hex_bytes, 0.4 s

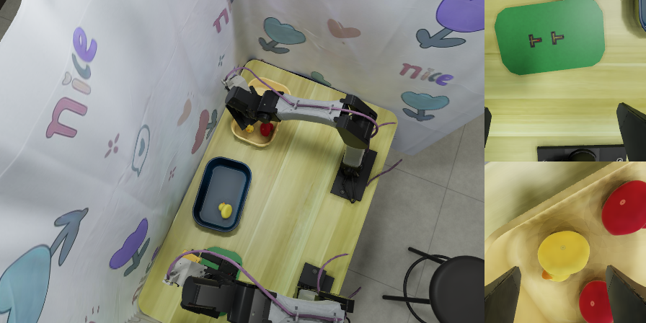R 11 1260 464, -31 86 40, 79 -1 62, 59. L -78 1035 -66, -46 87 18, 38 1 92, 87. Camera 1348, 0 97 23, 100 0 0

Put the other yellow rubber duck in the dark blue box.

69380EA2180A8158074F8800800800800800800000
